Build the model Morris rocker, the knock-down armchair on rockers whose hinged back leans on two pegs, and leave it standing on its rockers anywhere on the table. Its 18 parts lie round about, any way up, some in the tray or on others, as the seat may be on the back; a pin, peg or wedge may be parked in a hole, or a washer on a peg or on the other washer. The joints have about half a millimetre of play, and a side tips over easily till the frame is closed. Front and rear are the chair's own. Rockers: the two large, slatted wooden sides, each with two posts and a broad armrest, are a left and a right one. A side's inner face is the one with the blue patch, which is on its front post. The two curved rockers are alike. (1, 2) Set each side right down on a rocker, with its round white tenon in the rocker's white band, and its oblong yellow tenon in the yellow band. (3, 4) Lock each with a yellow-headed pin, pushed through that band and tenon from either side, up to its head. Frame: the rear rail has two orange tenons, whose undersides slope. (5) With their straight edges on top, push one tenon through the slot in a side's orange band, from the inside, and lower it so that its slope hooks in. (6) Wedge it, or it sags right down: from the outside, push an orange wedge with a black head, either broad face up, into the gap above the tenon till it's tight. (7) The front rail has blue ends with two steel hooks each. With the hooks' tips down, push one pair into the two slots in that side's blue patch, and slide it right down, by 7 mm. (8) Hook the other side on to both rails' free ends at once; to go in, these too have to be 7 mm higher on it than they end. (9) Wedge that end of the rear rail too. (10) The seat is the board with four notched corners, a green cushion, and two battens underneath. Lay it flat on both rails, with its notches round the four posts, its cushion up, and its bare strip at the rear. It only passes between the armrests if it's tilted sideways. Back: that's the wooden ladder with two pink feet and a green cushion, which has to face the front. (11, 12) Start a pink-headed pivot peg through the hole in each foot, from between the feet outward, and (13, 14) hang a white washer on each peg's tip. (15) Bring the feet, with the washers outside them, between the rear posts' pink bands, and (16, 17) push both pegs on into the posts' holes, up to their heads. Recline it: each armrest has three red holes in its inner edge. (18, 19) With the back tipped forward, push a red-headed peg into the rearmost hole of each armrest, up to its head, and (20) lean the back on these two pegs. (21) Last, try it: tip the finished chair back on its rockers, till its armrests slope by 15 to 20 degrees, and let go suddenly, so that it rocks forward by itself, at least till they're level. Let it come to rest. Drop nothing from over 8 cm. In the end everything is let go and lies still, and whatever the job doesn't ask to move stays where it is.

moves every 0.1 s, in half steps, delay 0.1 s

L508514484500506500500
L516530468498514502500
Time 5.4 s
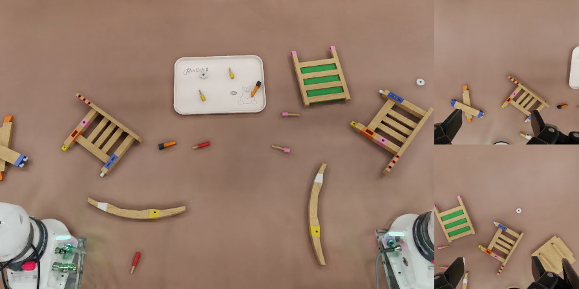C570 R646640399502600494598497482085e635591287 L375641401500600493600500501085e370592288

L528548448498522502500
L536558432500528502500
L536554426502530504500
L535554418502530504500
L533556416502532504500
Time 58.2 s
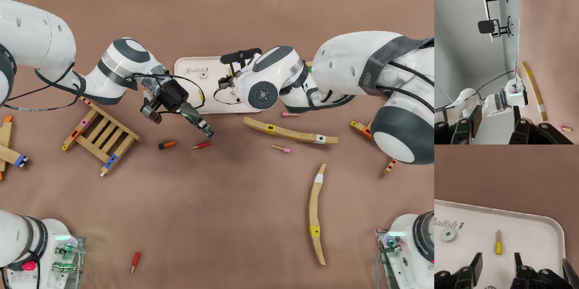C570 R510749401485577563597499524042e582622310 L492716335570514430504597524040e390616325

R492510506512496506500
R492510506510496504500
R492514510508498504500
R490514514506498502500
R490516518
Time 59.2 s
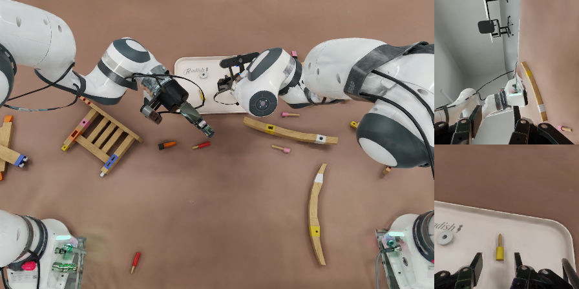C570 R509754404484573566597499525042e578627311 L492716335570514430504597524040e390616325

R494516516
R496514516
R496514516
R496512514
R496510510
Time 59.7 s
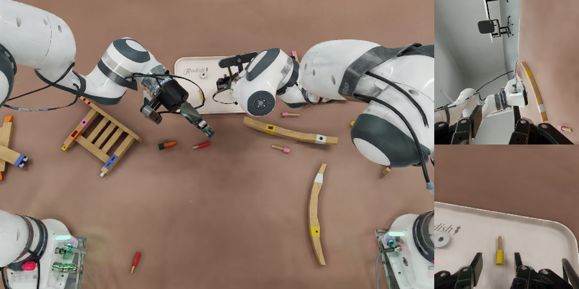C570 R508756406484573567597498525042e577629312 L492716335570514430504597524040e390616325

R496508508
R496506504
R498506504
R498504502
R498504502
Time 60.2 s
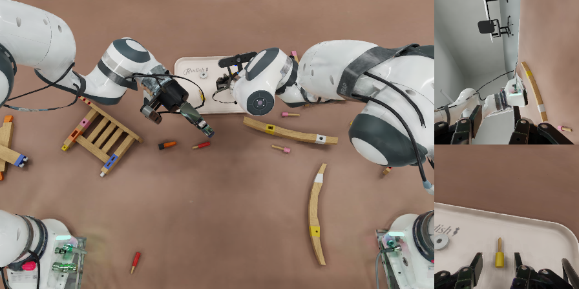C570 R508756407484572567597499525042e577630312 L492716335570514430504597524040e390616325

R498504502
R498504502
hold
hold
R496498498
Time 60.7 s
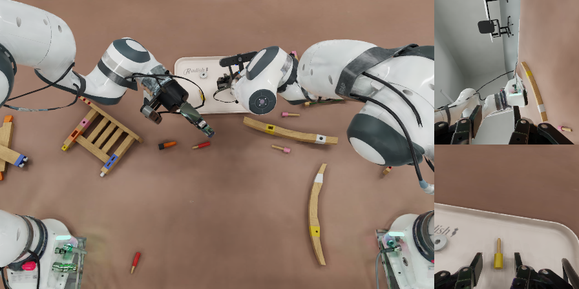C570 R508757407482573567597500525042e576631312 L492716335570514430504597524040e390616325

R498498496
R498498496
hold
hold
hold
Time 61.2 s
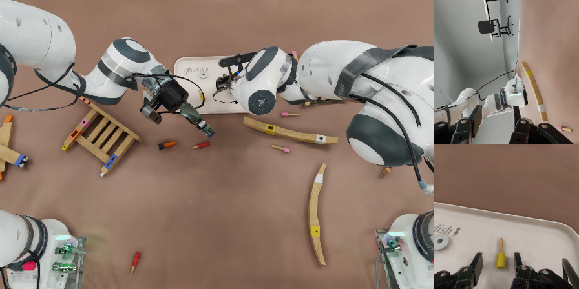C570 R507757407482572567597500526042e576631312 L492716335570514430504597524040e390616325

hold
R504500500
hold
R504500500500500500460
R502500498500500500460
R502500498500500500460
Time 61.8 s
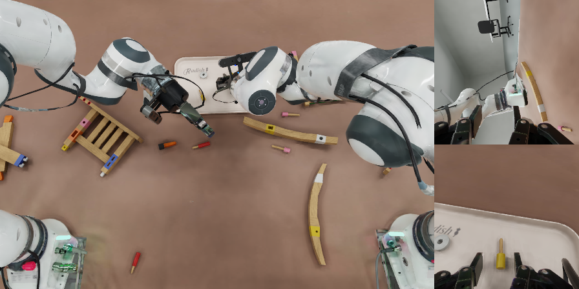C570 R507757407482572567597500526028e576631312 L492716335570514430504597524040e390616325

R502500498500500500472
R502500498500500500486
R502500498500500500489
R502500498500500500489
R502500498500500500489
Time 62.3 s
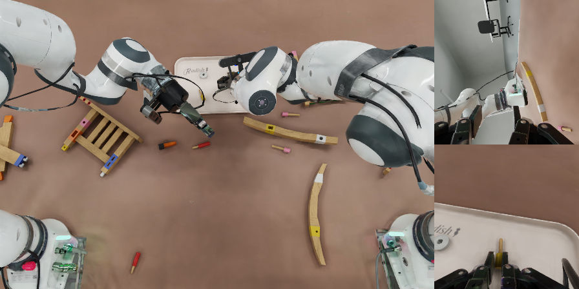C570 R507757407482572567597500526011e576631312 L492716335570514430504597524040e390616325

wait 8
R502496498
R502490498
R502478498
R502468500
R502442498
R504420498
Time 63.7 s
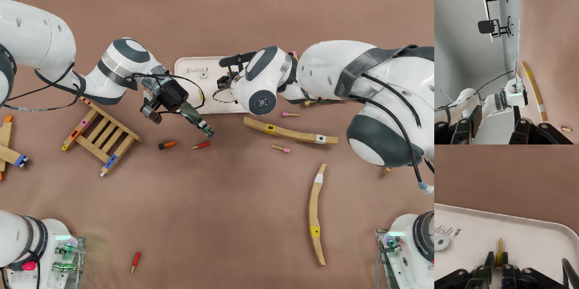C570 R507756407481572567597501526011e577629312 L492716335570514430504597524040e390616325

R508398496496498496490
R512388492496496494490
R514394490494494492490
R518396486492492490490
R520398484490488488490
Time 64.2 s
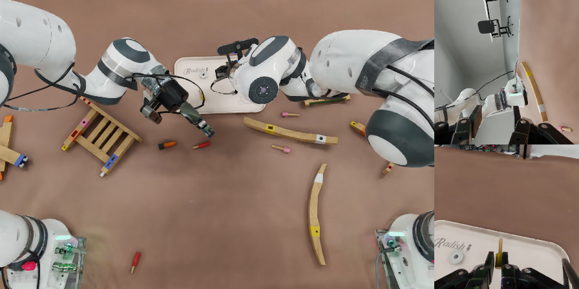C570 R506739408481572567596499528011e582621309 L492716335570514430504597524040e390616325

R522396484490486488490
R520420488492490492490
R524418488490486488490
R526414486488482484490
R526412484486478482490
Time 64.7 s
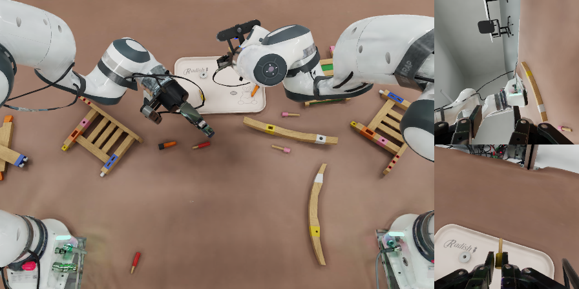C570 R508724406480576562593494537011e592611306 L492716335570514430504597524040e390616325

R530400482486472480490 L490504500506502496500
R534394480484466478490 L482510500512504492500
R532414480486472482490 L480512500514504490500
R532418478486468482490 L464522498524508484500
R532422476484462480490 L452530496532512478500
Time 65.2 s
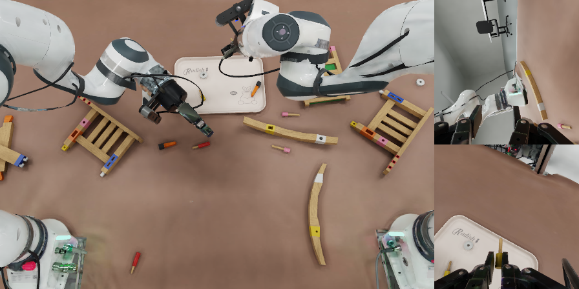C570 R511709404480583552584487553011e603603304 L491717336570515431507596528040e390616325

R532424474480456478490 L440536498540516472500
R534420474480452478490 L434538498544518470500
R532424476480450482490 L432532500544518468500
R530428476482448484490 L432528500544518466500
R524442480482448486490 L434520500544520466500
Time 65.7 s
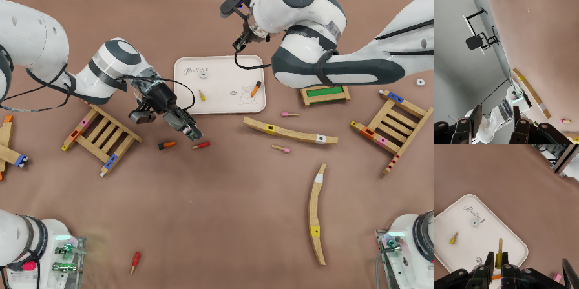C570 R517698399480591536563484576011e611599300 L480723335567521429527583549040e388615325

R520450482482448488490 L436514498544520466500
R514462482480446492490 L438508498544520466500
R512470484478446494490 L438504496544522466500
R510474484478444498490 L438500496544522466500
R508476486478444500490 L440498496544522464500
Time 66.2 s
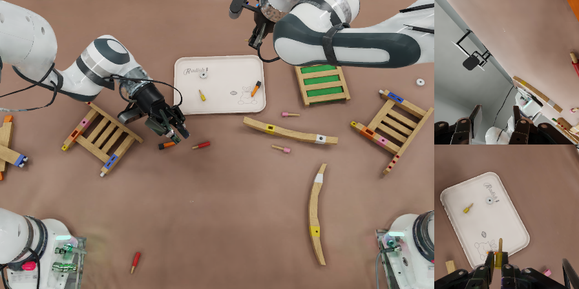C570 R523695395482596520535488593011e614597299 L470725335563526427548560564040e384613324

R504476486478444504490 L440498496542522464487
R500478486478442506490 L440498496542524464487
R498478486478442508490 L442498496540524464487
R494480488478442512490 L444498498540524464500
R490482490476442514490 L446498498540526464500
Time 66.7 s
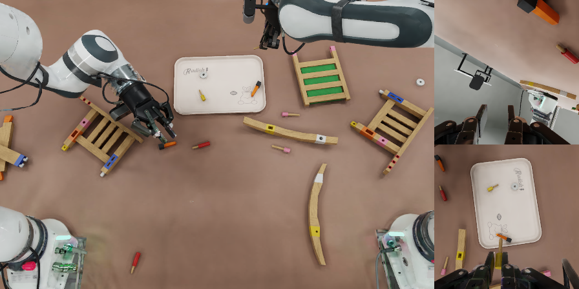C570 R529694390483599503503498600011e616597300 L461724335560532427566531568027e381610321

R488482490476442518490 L446500498540526464500
R488482492476442520490 L446500498540526464500
R486480492476444522490 L448500498540526464500
R486480492476444524490 L448500500540528464500
R486478492474444528490 L450502500540528464500
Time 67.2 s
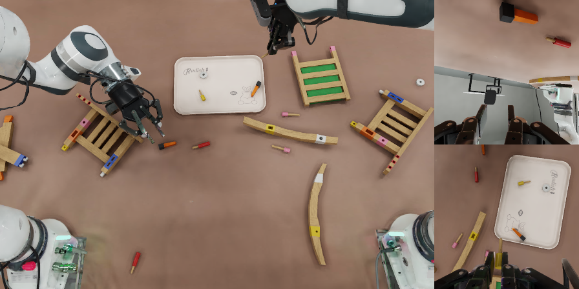C570 R534694386485598485470510595011e617599305 L453724336557537427579500561027e378607318

R486484490474444530490 L452502502540528464500
R486490492474444532490 L454504502540528464500
R484502492474446534490 L454504504540528464500
R484514490474446538490 L454506506540528464500
R482526490474448540490 L456506506540528464500
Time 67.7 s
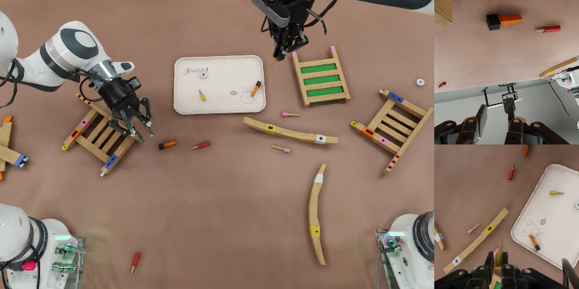C570 R538698382486593467441519578011e618603312 L445724336554541427584469545027e376605315

R484534490472448542490 L458508508542528464500
R484542492472450544490 L458508508542528466500
R484548492472450546490 L460508508542530466500
R482554494474454546490 L462508508540528468500
R484560496474458546490 L464508510538528470500
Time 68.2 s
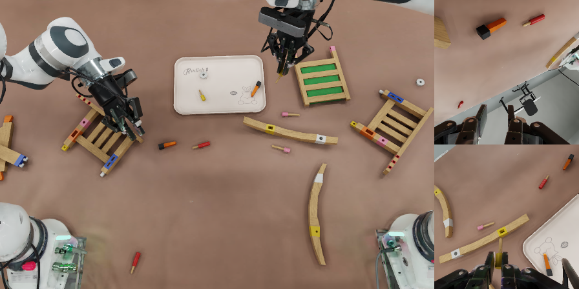C570 R542711377487586450418519554011e618610322 L439724338553546429579443522027e374603313

R480544502480468540490 L470508508532524476500
R482546506482472538490 L474508508530522478500
R482550508484474536490 L474508508530522478500
R486554508486474534490 L474508508530522478500
R488564512488476532490 L474508510530522480500
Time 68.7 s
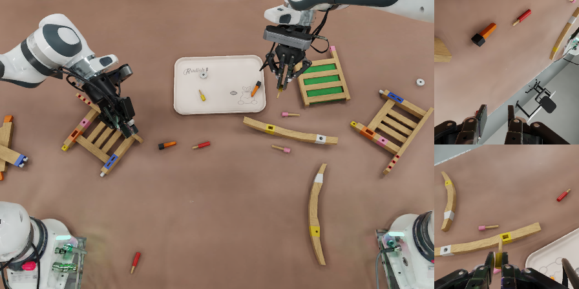C570 R543726374486578439408513537011e619620332 L435724339552550431572430503027e373601310

R486570514490480532490 L474508510530522480500
R484574516490482530490 L474508510530524480500
R482550522494488528490 L478508508524518484500
R478554522496492526490 L476508510526520482500
R476558520498492526490 L474508512530524480500
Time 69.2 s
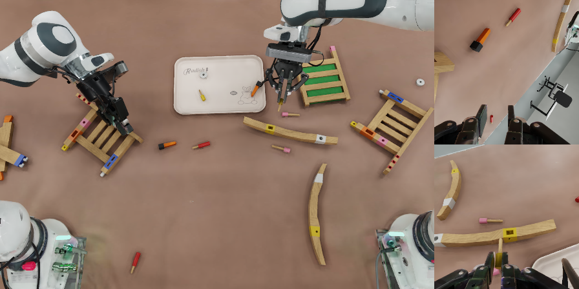C570 R545741372488573432404509527011e619630338 L432724341551554433563423486027e373600308

R476548520498494524490 L476508512528522482500
R474546514498496522490 L474508514532526480500
R470542508500496522490 L470508516536528476500
R470532508502498520490 L466508518540532474500
R468524506502498520490 L464508520542534474500
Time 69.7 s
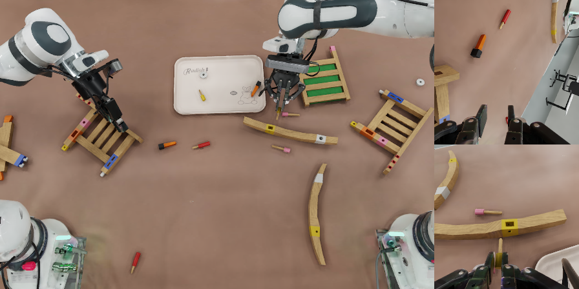C570 R545752370487571431403506525011e619636342 L428724343550558436548420464027e372598306

R472510508502498518490 L464510522542534474500
R476500510502498518490 L466512522544534474500
R478494514502498516490 L466516524544536474500
R478492514502498516490 L466518524544536476500
R478490516502498516490 L466518524544538476500
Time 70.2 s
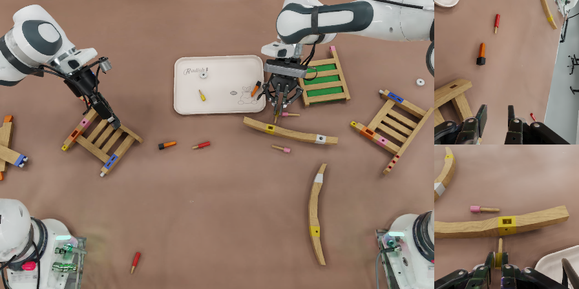C570 R544755369487571431403506525011e619638343 L423725347550565443526426438027e371597302

R478490514502498516490 L466518526544538476500
R480492514502500514490 L468518524542536480500
R486492512500502512490 L470518524536532482500
R492494510498502508490 L474516520532528486500
R496496506498502506490 L480512514522522492500
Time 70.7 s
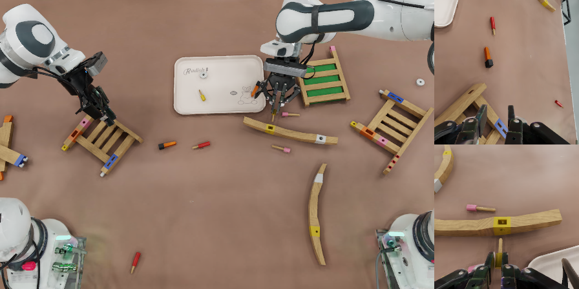C570 R542753370484571432403499523011e619638343 L418728351549571449504440420027e371596301

R496500504 L482512512522520492500
R494500500 L482512514522520492500
R494500496 L482514516524522492500
R496498496 L480514516524522492500
R498496496 L484510514520518494500
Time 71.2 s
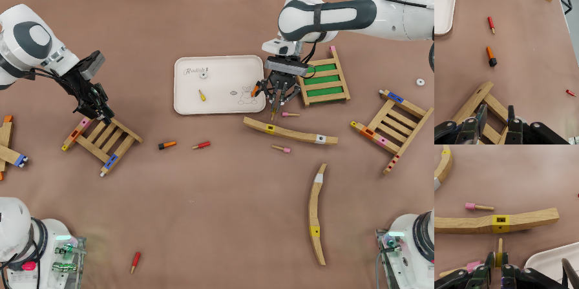C570 R541754371482570431403498523011e620639343 L416729353549573453494449414027e370596300

R498496498 L488508508514514496500
L490506506510510498500
L492506504506508500500
L492506506506508500500
L492506506506508500500
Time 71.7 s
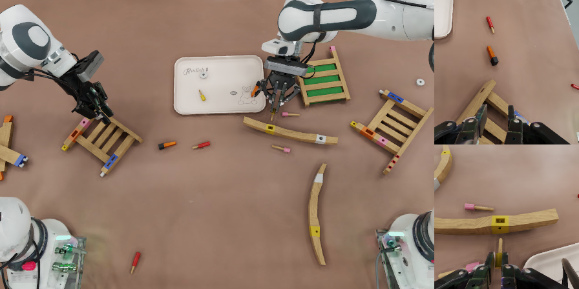C570 R541754371482570431403498523011e620639343 L415730354548574454490453413027e370595300

L494504504504506500500
L496504504
hold
hold
hold
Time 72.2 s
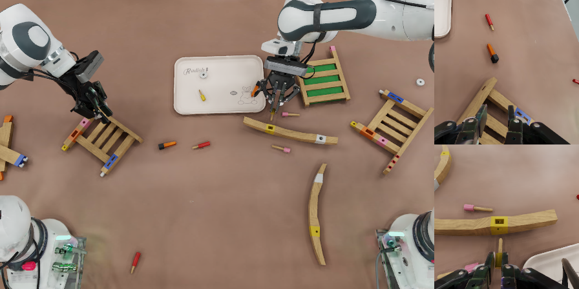C570 R541754371481570431403497524011e620639343 L414730354547576454488454412027e370595300

R504498500
R504498500
R506498500
R506498500 L494506510512508494500
R506498500 L488512518524518490500
R504498500 L480516524532526486500
L476516524536530484500
L474516524536532484500
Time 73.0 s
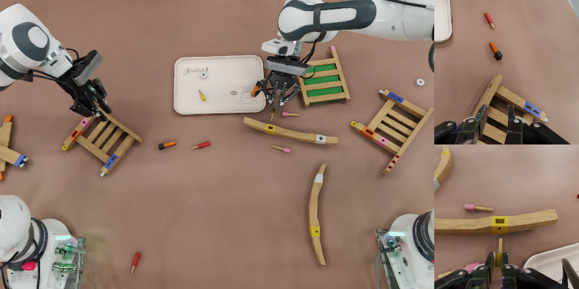C570 R541753371482570431403498524011e620639343 L412732358546579460474468409027e370595300

L474516524538532484500
L476518526538532486500
L478518526538532486500
L488510516526520490500
L492512514522516490500
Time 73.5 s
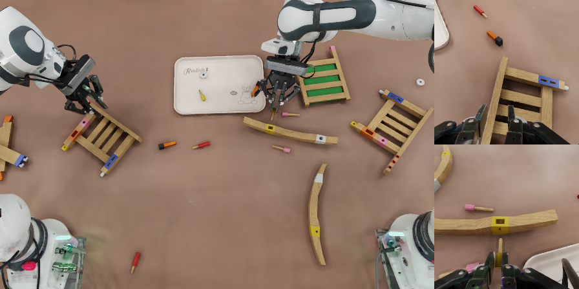C570 R541753371482570431403498523011e620638343 L406737363544584469452493412027e369595300

L496512512520514490500
L496514512520512490500
L498514512516510490500
L500514510514506492500
L504514510512506492500
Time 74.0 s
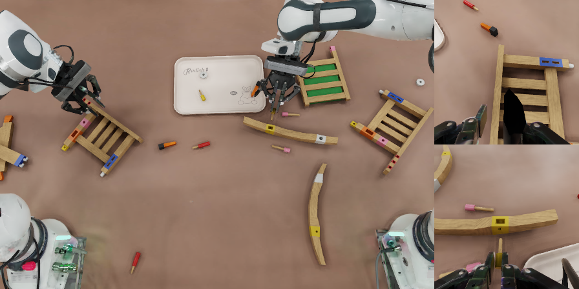C570 R541753371482570431403498523011e620638343 L403739365543586474443504418027e368596300

L506516510510504492500
L506518508510504492500
L508514506506500492500
L510510504502498494500
L510504502500496494500
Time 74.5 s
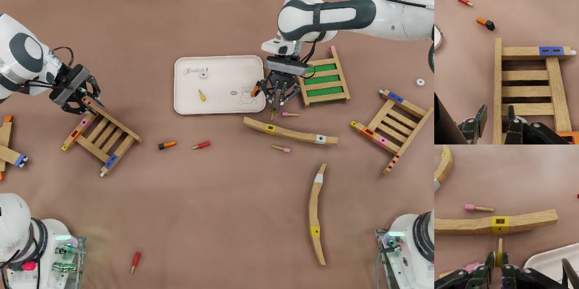C570 R541753371482570431403498524011e620638343 L402741366543587477439510422027e368596301

L512502504500494494500
L512502504500494494500
L512502504500494494500
L508502502
L506502502
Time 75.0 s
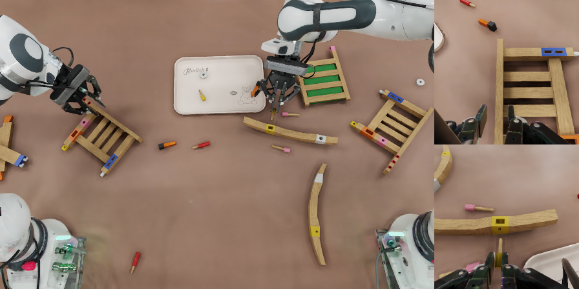C570 R541753371482570431403498524011e620638343 L403741367545586477440511421027e368596301

hold
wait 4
L502502500
L504506498
L508514496
L512520492
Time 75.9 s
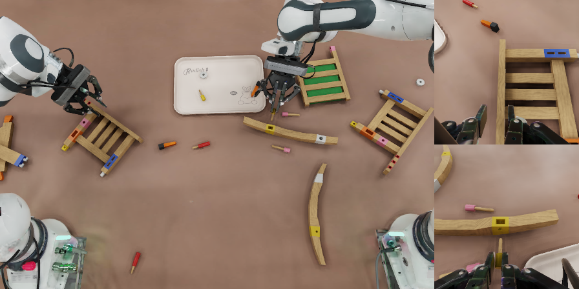C570 R541753371482570431403498523011e620638343 L404742367546586478441511420027e368597302

L514526490
L514528488
L516528488
L516528490
L512520492
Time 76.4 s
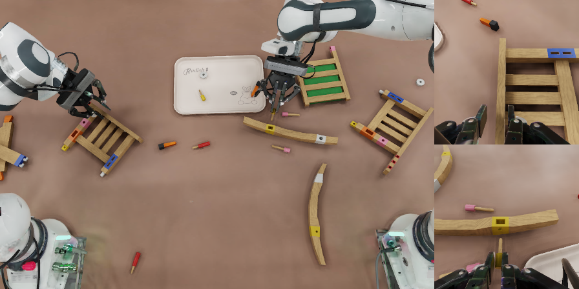C570 R541753371482570431403498523011e620638343 L406746366547586478441512420027e367598305

L512518492
L510516492
L512516492
L512516492e490506510
L512518490e488506512
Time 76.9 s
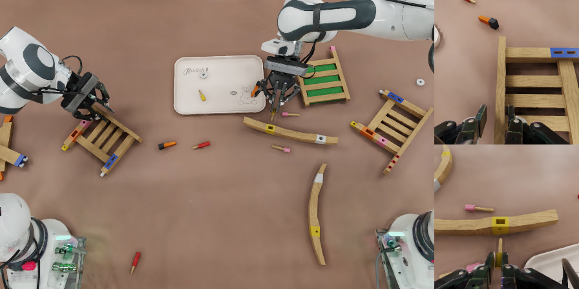C570 R541753371482570431403498523011e620638343 L408749365547586478441512420027e367599307

L510516492
L502514492
L496508494
L496506494
L496502494
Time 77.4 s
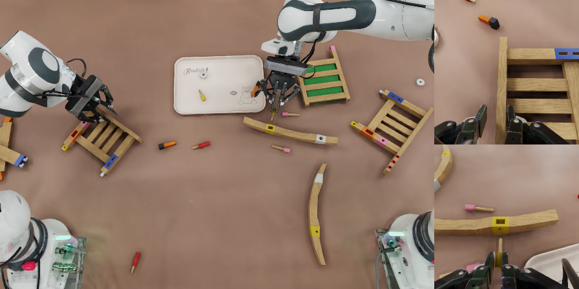C570 R541753371482570431403498523011e620638343 L410751365548585478441512420027e366600309

L496502496
L496502496
L496502496
L496502496
L496502496
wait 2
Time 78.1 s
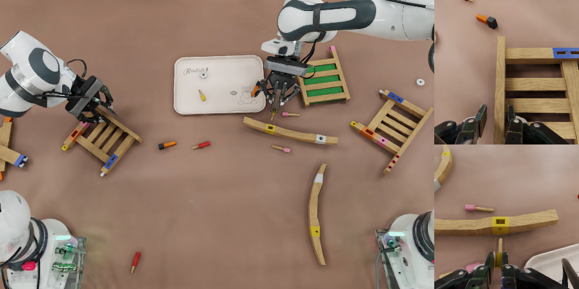C570 R541753371482570431403498523011e620638343 L409752364547586478441512420027e366600309

hold
hold
L500498500500500500472
L500498500502500500472
L500498500502500500473
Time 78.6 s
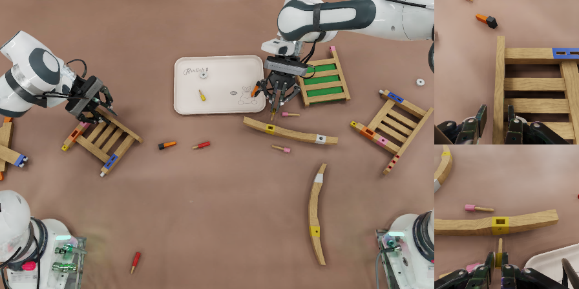C570 R541753371482570431403498523011e620638343 L409752364546586478441511420014e366600309

L500498500500500500486
L500498500500500500487
L500498500500500500487
L500498500500500500487
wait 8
L500492500
L500488500
L500472500
L500456500
L504434496498502504490
L508420490494502506490
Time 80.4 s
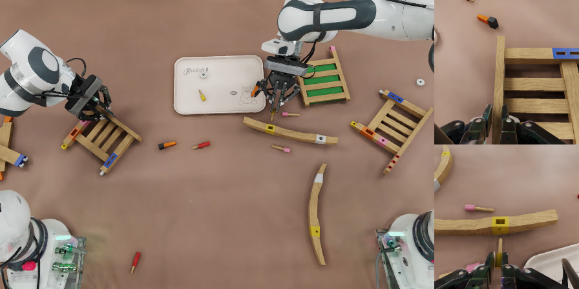C570 R541753371482570431403498524011e620638343 L409749365546586478441511420013e367599306

L518414484488504518490
L526414478482506526490
L538422478478508534490
L546428482478508540490
L546438488478506544490
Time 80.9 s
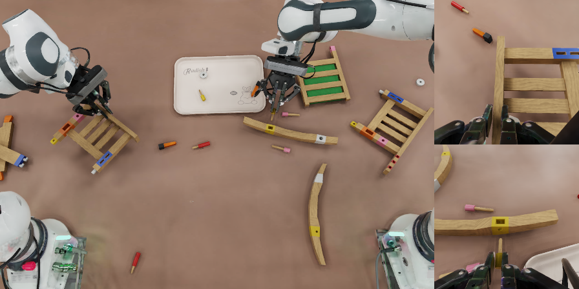C570 R541753371482570431403498524011e620638343 L412736360529590467438492422013e372595298

L542446492480506546490
L536456498482504546490
L532464502484504546490
L530478508488502548490
L530490514490502548490
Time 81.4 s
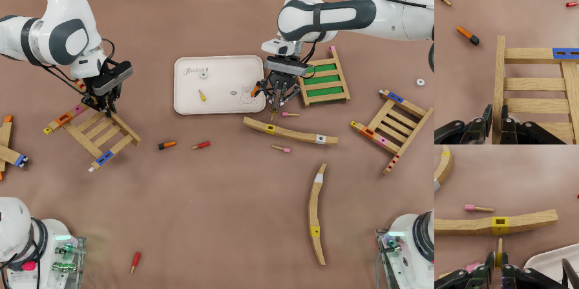C570 R541753371482570431403498524011e620638343 L417727357498591460443465425013e376595298

L534502520494502548490
L534508524498502548490
L540514532504502548490
L542514536508502546490
L550512544514502544490
